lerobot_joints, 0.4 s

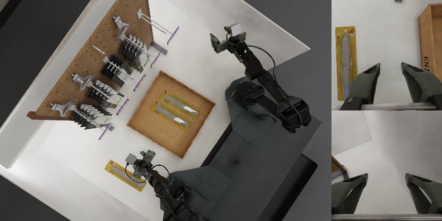R joints -29 -37 60 3 10 3, 288 -433 272, 75 -35 -56, -48 -87 -9, 68. L joints -7 -6 68 -115 -4 107, 261 280 92, 44 1 -90, 3 -100 0, 42. Camera 251 54 1436, 3 -4 -100, -82 -57 0
{"right_j1.pos": -29.4, "right_j2.pos": -37.3, "right_j3.pos": 60.2, "right_j4.pos": 2.5, "right_j5.pos": 9.7, "right_j6.pos": 2.8, "right_grip.pos": 100, "left_j1.pos": -7.3, "left_j2.pos": -6.1, "left_j3.pos": 67.6, "left_j4.pos": -114.9, "left_j5.pos": -4.2, "left_j6.pos": 106.7, "left_grip.pos": 62}

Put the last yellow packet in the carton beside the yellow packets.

{"right_j1.pos": -29.4, "right_j2.pos": -37.3, "right_j3.pos": 60.2, "right_j4.pos": 2.5, "right_j5.pos": 9.7, "right_j6.pos": 2.8, "right_grip.pos": 100, "left_j1.pos": 12.7, "left_j2.pos": -4.3, "left_j3.pos": 69.0, "left_j4.pos": -106.1, "left_j5.pos": 5.4, "left_j6.pos": 115.0, "left_grip.pos": 62}
